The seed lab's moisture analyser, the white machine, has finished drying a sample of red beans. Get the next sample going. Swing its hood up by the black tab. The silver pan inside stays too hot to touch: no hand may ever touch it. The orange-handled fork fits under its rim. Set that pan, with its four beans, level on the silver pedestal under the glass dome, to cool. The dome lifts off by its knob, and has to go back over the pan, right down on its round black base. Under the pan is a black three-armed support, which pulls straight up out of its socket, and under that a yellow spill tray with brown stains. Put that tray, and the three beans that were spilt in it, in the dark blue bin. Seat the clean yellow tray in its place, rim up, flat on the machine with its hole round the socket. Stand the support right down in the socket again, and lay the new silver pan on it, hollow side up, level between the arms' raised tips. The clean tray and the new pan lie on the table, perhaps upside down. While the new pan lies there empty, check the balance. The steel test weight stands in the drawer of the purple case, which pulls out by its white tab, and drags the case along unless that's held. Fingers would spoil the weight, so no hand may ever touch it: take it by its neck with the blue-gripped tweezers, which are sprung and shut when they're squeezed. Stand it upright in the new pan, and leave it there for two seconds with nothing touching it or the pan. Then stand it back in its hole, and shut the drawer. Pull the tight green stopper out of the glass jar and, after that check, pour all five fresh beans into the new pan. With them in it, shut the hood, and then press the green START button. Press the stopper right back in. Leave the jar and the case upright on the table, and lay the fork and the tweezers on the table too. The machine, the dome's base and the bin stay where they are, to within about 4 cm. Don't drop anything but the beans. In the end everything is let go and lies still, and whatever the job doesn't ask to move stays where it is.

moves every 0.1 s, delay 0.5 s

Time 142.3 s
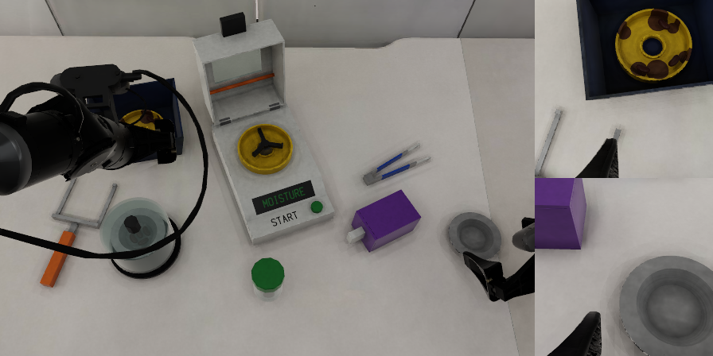C560 R575668317464565567588500548099 L447647344495586550600501509097

R498498501
R499498501
hold
hold
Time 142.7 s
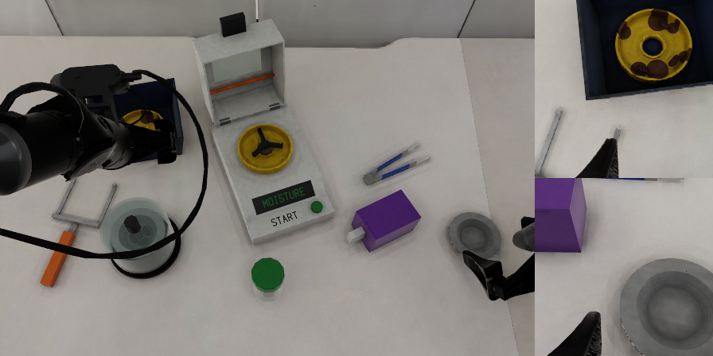C560 R575667318463564568588500548099 L447647344495586550600501509097

hold
R498508506
R495516511501500499500
R494520513
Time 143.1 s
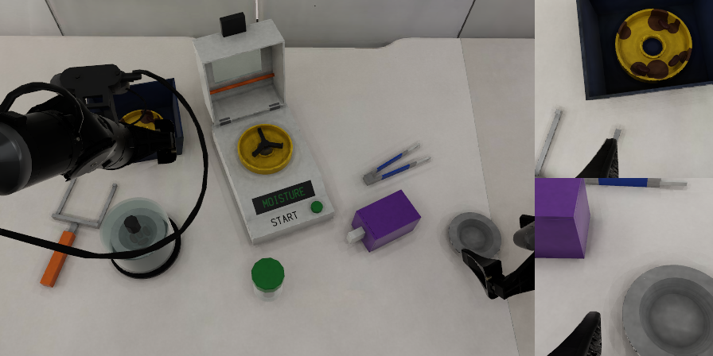C560 R575667318462563568588501548099 L447647344495586550600501509097

R495520514
R496518512
R496517510
R498511506501500499495
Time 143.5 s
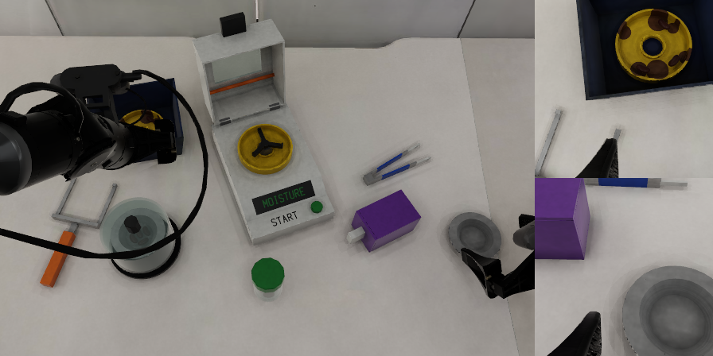C560 R574668319461563568587502549099 L447647344495586550600501509097

R499506503501500499495
R500503501500500499492
R500502500500500499494
R501502500
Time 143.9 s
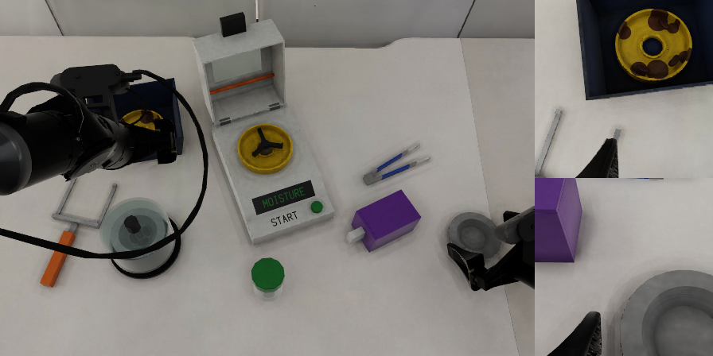C560 R572675324462563568588501548099 L447647344495586550600501509097

R500502499
R500502499
hold
hold
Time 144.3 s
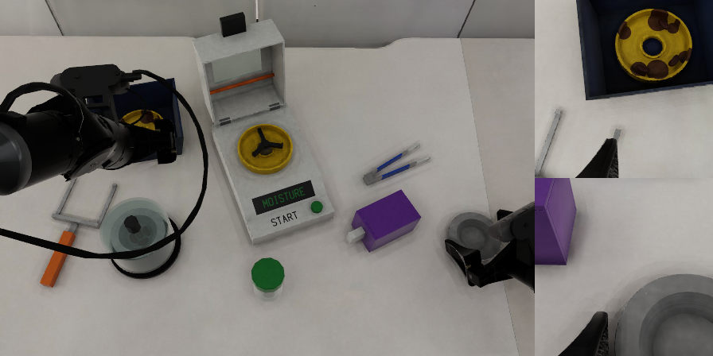C560 R572676325462562569588500548090 L447647344495586550600501509097

hold
hold
hold
R500500500499500500495
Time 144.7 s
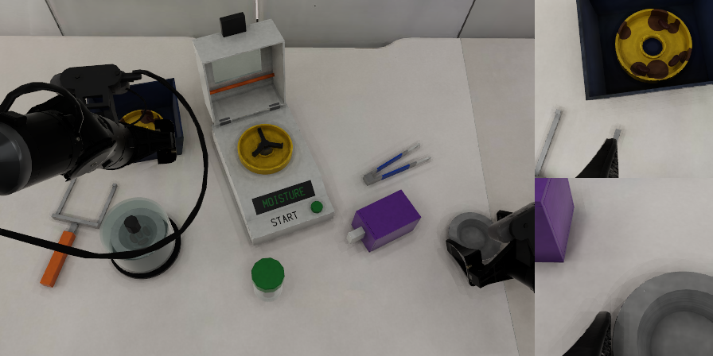C560 R572676325463562569588499548090 L447647344495586550600501509097

R500500500499500500495
R500500500499500500490
R500500500500500500490
R501500500500500500490
R501500500500500500490
R500500500500500500495
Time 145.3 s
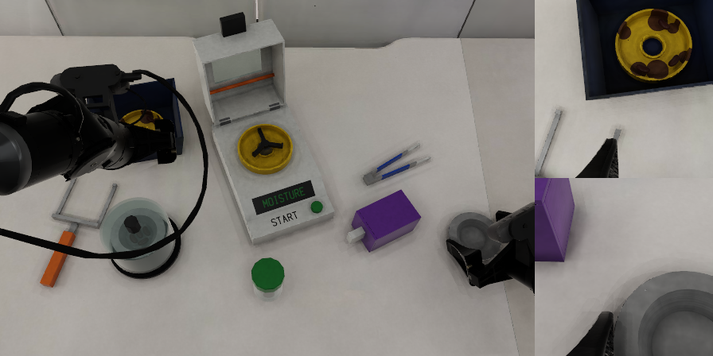C560 R572676325463562569588499548085 L447647344495586550600501509097

R500500500500500500495
R500487500500500500495
R500474499500500500505
R493465500
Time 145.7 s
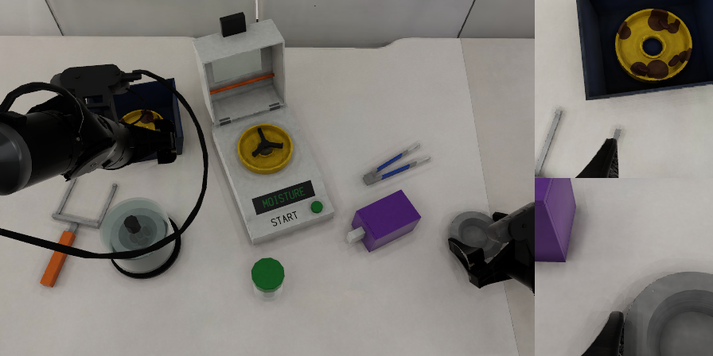C560 R572676325463562569588499548077 L447647344495586550600501509097

R486464500
R480464502
R476465503
R480474502
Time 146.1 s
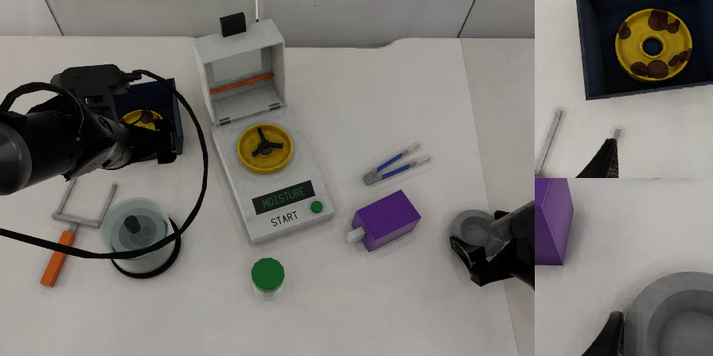C560 R573673326463562570588498548077 L447647344495586550600501509097

R477478504498501502500
R472479507
R471479510
R470480514500503501500
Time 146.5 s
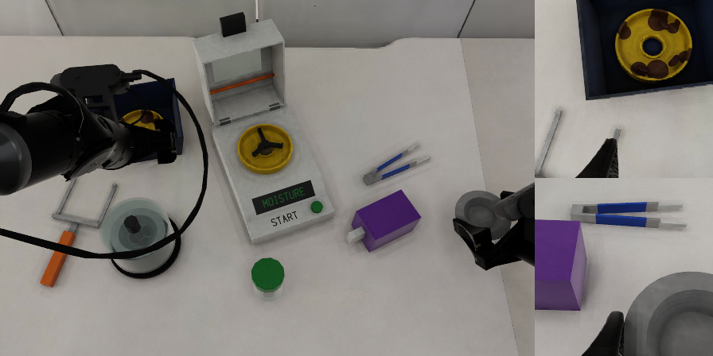C560 R568660327463562570588498548077 L447647344495586550600501509097

R468481517500504501500
R466481518500504501500
R466482518500504501500
R465484518500503501500
